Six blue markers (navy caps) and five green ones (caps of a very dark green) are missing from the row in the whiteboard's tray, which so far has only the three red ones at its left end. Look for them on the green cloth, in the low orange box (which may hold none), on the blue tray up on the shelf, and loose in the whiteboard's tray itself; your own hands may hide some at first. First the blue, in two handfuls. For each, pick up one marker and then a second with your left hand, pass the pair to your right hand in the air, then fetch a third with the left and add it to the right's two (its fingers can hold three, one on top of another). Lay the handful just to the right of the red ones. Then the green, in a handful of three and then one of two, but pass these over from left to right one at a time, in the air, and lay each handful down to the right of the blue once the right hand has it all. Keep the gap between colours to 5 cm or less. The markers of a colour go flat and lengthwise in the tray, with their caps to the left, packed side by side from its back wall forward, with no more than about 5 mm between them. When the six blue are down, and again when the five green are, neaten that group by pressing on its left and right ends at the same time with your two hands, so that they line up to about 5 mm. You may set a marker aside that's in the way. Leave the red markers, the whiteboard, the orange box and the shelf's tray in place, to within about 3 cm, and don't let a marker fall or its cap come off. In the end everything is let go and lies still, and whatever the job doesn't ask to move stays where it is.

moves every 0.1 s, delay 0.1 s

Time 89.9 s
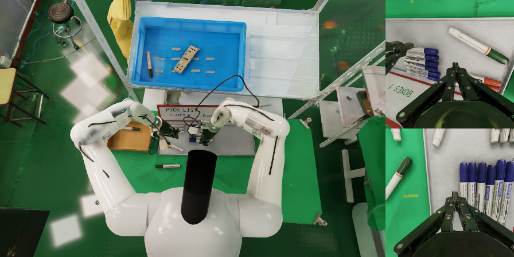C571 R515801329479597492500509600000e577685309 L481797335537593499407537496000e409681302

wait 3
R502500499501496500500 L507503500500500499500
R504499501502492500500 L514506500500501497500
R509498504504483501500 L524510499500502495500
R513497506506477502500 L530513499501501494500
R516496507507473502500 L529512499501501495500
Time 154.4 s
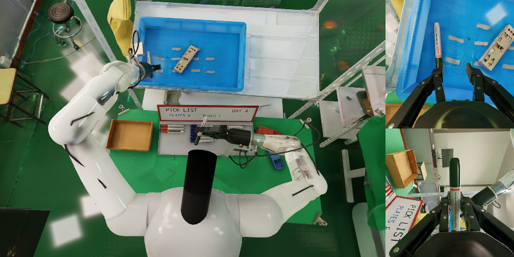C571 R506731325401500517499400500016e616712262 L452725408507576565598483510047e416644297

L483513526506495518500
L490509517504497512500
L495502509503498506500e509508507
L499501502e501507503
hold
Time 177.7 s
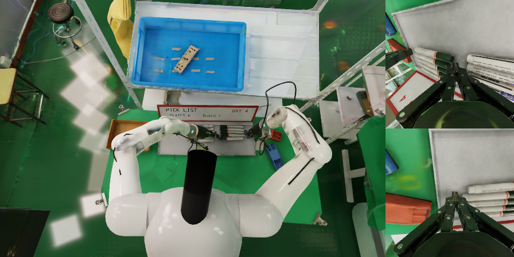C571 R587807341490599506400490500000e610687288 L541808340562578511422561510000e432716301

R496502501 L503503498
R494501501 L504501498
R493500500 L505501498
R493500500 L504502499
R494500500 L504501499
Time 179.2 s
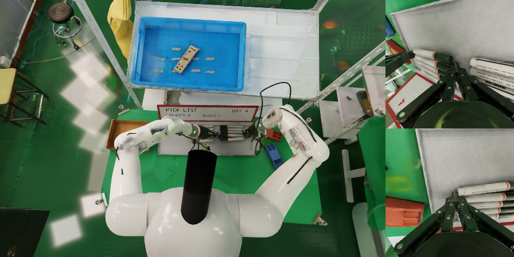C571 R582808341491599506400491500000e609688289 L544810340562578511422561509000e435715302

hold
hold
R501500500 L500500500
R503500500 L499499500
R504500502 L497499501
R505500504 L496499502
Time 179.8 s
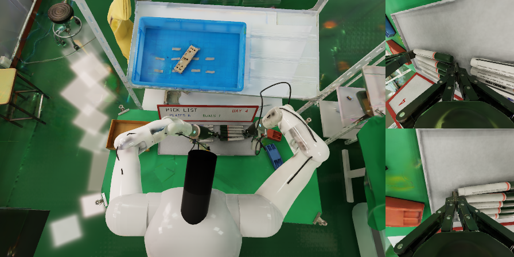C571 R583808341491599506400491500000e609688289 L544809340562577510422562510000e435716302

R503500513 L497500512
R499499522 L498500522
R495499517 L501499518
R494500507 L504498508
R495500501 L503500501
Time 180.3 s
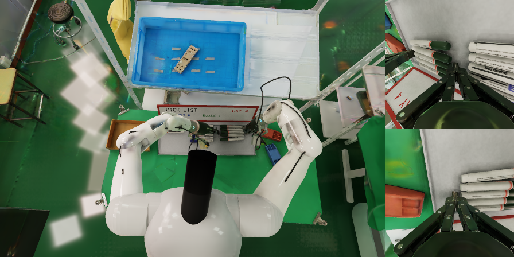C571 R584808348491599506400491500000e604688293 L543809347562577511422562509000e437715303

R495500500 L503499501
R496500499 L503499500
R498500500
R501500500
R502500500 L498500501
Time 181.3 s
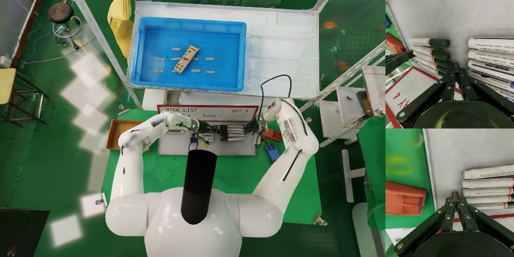C571 R585808351491599506400491500000e601689296 L543810350562578511422561510000e440714304

R494499511 L503498511
R494500504 L504499504
R494500501 L504499501
R495500500 L504499499
R497500500 L502500500
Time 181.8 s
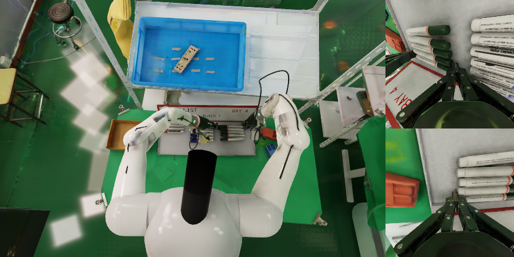C571 R583808355491599506400491500000e595689300 L544809354562577511422562509000e445712306

R498500500 L502499500
R498500500 L502499500
R498500500 L502499500
R498500500 L502499500
R498500500 L502498500
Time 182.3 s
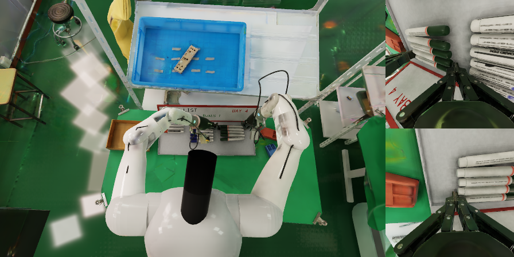C571 R583808355491599506400491501000e595689300 L544810354562578511422561509000e445711306

L502498500
L501499500
hold
hold
R501500500 L500499501
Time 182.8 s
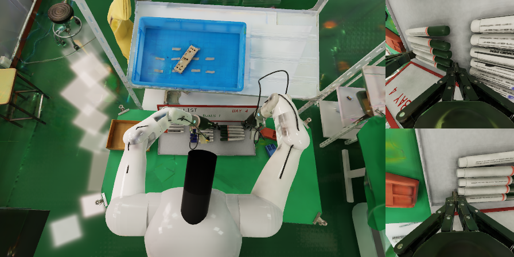C571 R583808355491599506400491501000e595689300 L544810354562578510422561509000e444711307

R504500500 L498499501
R506499500 L496500500
R508499500 L493501500
R507492498 L492494499
R507485497 L493487498
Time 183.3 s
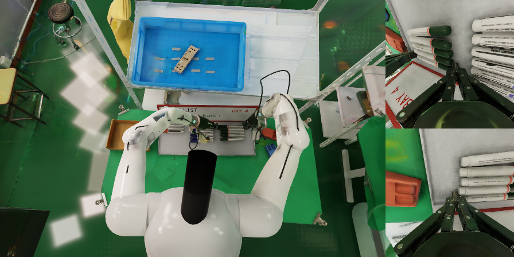C571 R583808355490599506400490500000e595689300 L544808353563577510422562509000e443710307

R505480493499507500500 L483479497500500501540
R503478488497515501500 L472475496500500502540
R496484483495524502500 L456478495501499502540
R490491481493532503500 L448481493501500501533
R486497479493533503500 L441484494500499502520
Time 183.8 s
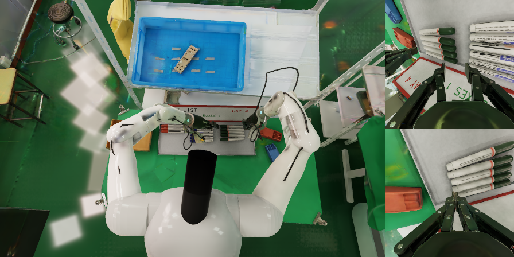C571 R580799350488599504405487529000e601684297 L534796350563577510422562510045e429702306

R486498480493533502500 L443481495500499501510
R486500480493533502500 L445480493
R485502481493534502500 L444482492
R486504481493534502500 L445481492
R486505481493534502500 L445480492
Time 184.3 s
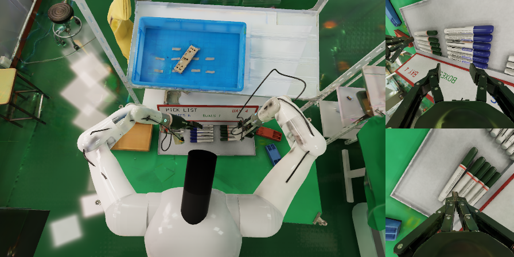C571 R569798339483599499447492585000e605683293 L505784346563577511422562511059e406695296

R487506481493534502500 L446481492
R487507481493534501500 L448481492
R491506485494526500500 L462487494
R495504490496518500500 L475492497
R501503496498509500500 L488498498
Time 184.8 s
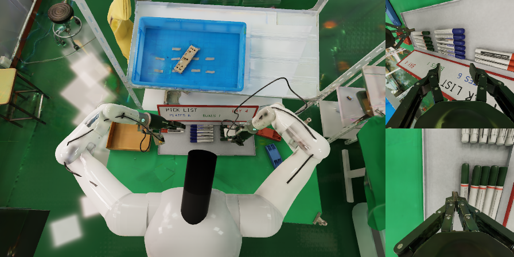C571 R561800331479598497495502600000e608684291 L486776343562577511422562510059e395690288

R505502499 L493500499
R506501501 L496501499
R504501500 L496501499
R504501500 L496502499
R505501500 L497502499
R504501500 L498501500
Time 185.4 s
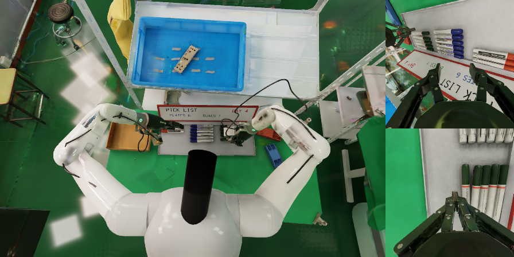C571 R561801331479598497499503600000e608684291 L485776342562577511422562510059e394690287

R503501500 L498501500
R502501500
hold
hold
hold
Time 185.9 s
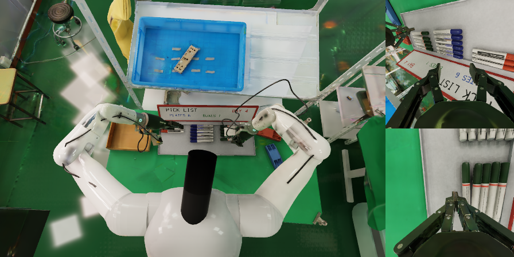C571 R561801331479598497499503600000e608684291 L484776342562578511422561510059e394690287

hold
R500504502
R500508504
R499513504
R498516504
R498512506
R497507509
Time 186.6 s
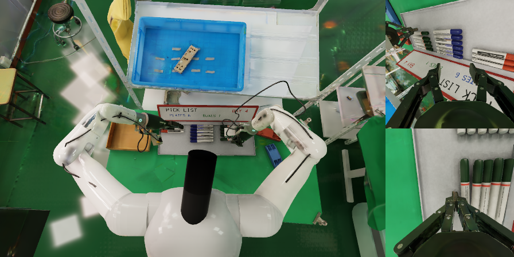C571 R563807332479598497500503600000e607687291 L484776342562578511422561510059e394689287

R497502509
R496500507
R496499505
R495499503
R495499501
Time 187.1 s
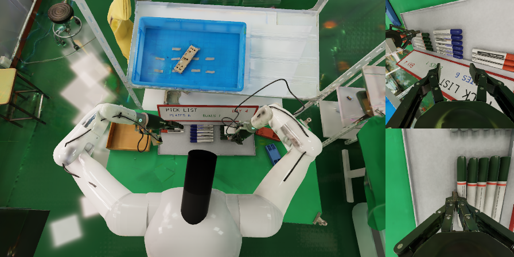C571 R563808335480598497500503600000e604688293 L484776342562578511422561510059e394689287

R496499500
R496499499
R497499498
R498492496
R499486495
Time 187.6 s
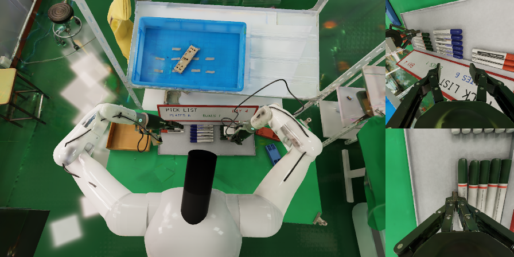C571 R562808334479598497499503600000e605687293 L484776342562578511422561510059e394689287

R499483497
R499482497
R498488499
R498495500
R498499500
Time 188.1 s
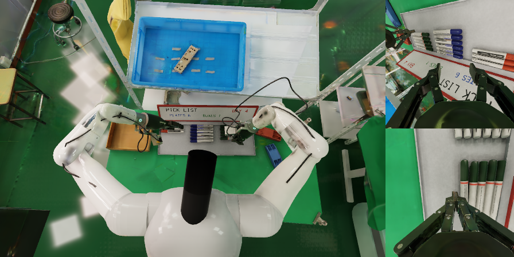C571 R562801333480598497499503600000e607684292 L484776342562578511422561510059e394689287

R498499500
R498499500
R498499500
R498499500
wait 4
R505492497500501500540
R510484494500500500540
R518472491501500500540
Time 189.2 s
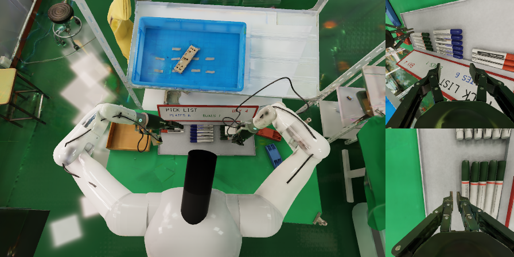C571 R563799332479598497500503600018e608682290 L484776342562578511422561510059e394689287

R522464488501500500533
R525460487500501500520
R525460487500500500510
R525460487
R525460486
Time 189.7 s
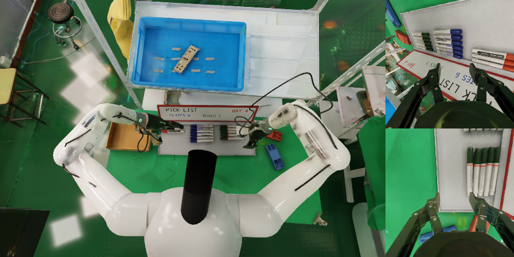C571 R576779325479598498500502600060e617673281 L484776342562578511422561510059e394689287

R519468489
R514477492
R507489496e502487494
R502496500e500490498
hold
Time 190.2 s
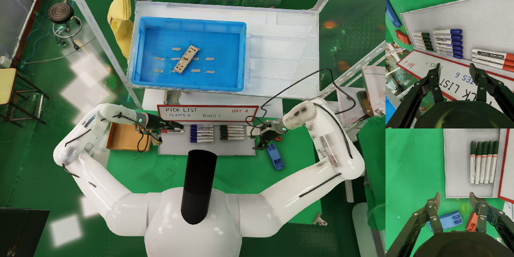C571 R582769321479598498500502600060e620667276 L484776342562578511422561510059e394689287

hold
hold
hold
hold
hold
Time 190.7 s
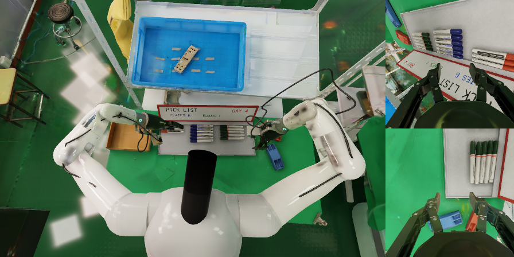C571 R582768321479598498500502600060e620666275 L484776342562578511422561510059e394689287

hold
hold
hold
hold
hold
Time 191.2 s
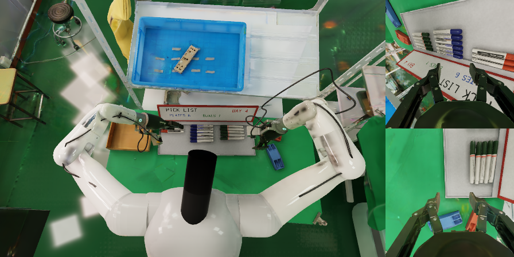C571 R582768321479598498500502600060e620666275 L484776342562578511422561510059e394689287

hold
hold
hold
hold
hold
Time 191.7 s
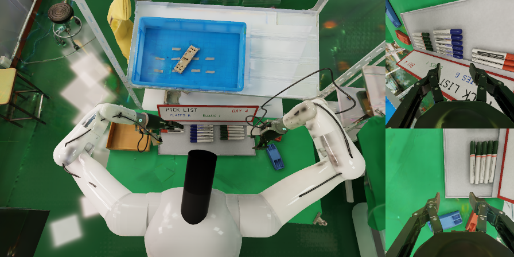C571 R582768321479598498500502600060e620666276 L484776342562578511422561510059e394689287

done
